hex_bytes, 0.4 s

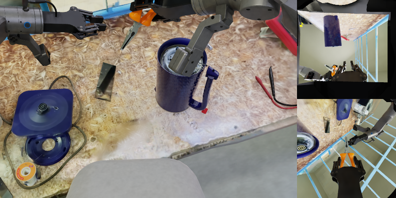R 6 429 480, -70 58 43, -70 -67 -25, 56. L -105 511 526, 88 34 33, -36 1 93, 20. Camera 803, 2 85 52, 100 -3 0

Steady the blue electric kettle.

83E83B8458277F88D05458098177037A37FC7DAA54
